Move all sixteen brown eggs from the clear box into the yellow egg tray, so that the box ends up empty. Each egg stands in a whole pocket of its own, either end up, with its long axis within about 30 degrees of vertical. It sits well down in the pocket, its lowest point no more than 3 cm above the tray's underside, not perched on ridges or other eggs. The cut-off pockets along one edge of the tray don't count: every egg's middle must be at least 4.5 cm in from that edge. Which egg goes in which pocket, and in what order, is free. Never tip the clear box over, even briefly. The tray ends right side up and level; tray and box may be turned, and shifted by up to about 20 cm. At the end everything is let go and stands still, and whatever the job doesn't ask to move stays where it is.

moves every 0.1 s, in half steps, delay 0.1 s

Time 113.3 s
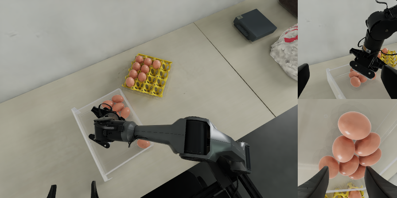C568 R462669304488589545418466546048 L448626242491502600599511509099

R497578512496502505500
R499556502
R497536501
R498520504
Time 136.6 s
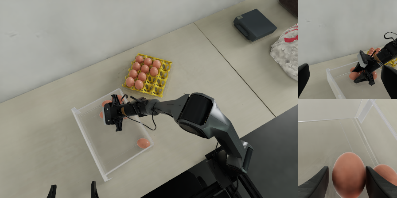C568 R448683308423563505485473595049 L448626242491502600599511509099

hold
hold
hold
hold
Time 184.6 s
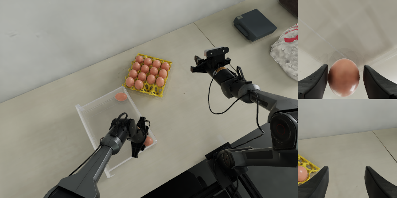C568 R557646365477542588597499526049 L495684280527596495518500598048

L500500500500500500489
L499498502500500500494
L499498502500500500495
L499498502500500500495
L499484502503500499505
L499472502506500496500
L501434513523506493500
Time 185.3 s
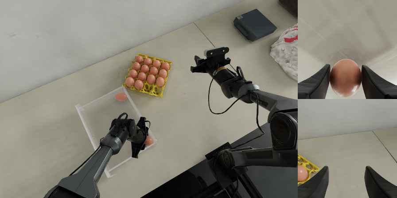C568 R557646365477542588597500526049 L496684279527596495519500598042

L503402528541510488500
L502392563572528491500
L504398589597544493500
L502416602611556513500
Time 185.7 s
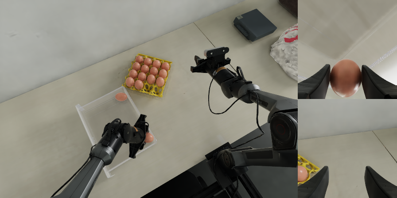C568 R557646365477542588597500526049 L496671283532594514529476593042

L502428602615558528500
L502436602613554547500
L503436600612550559500
L507440591597540557500
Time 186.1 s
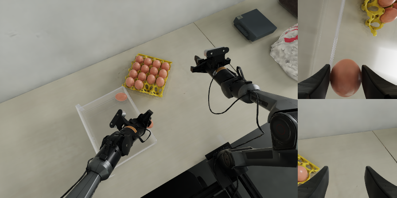C568 R557646365477542588597500526049 L497663299531577556561439550042

L503454571573528553500
L498460573572520563500
L495464588577514578500
L497460604586510591500
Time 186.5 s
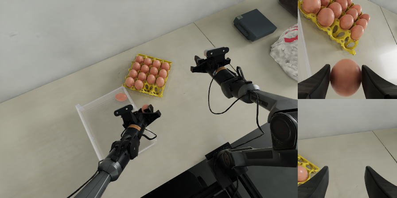C568 R557646365477542588597500526049 L498658311523557579586451510042

L500468612575502582500
L498478611563492566500
L499490581539492540500
L498498548523494521500
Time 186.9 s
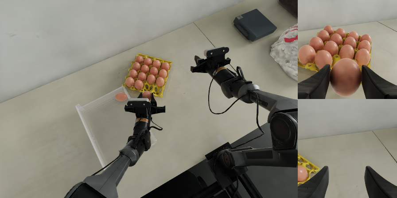C568 R557646365477542588597500526049 L498660327507532594600493495042

L498490523512496508500
L500478515511498500500
L501470512510498498500
L501468512510498498500
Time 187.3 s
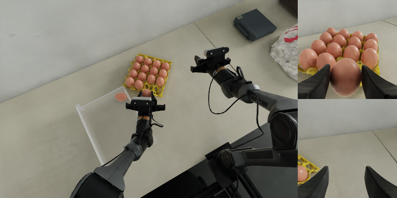C568 R557646365477542588597500526049 L498664330504530595600500496042

L501468512510498498500
L502470510510498498500
L501476507507498499500
L500484504
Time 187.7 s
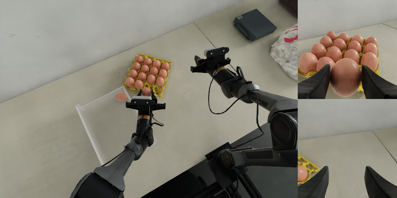C568 R557646365477542588597500526049 L498661331503527596600499497042

L499490502
L499492502
L500494500
L500494500
L500496500
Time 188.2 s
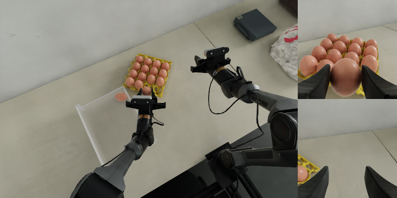C568 R557646365477542588597500526049 L498660331503526596600499497042

hold
hold
hold
L501502513503502499500
L504508526
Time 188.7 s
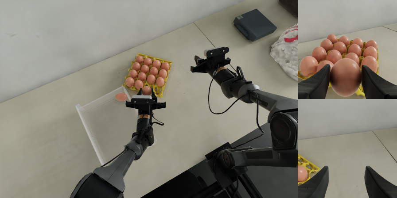C568 R557646365477542588597500526049 L498660332503526597600499497042

L507522553506506501500
L508540574506508501500
L501562562504508502500
L498576539
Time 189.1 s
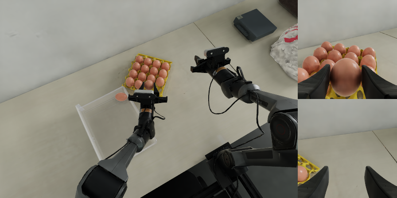C568 R557646365477542588597500526049 L500661340506520598600499494042

L499568517
L497554507
L496530505
L495514502
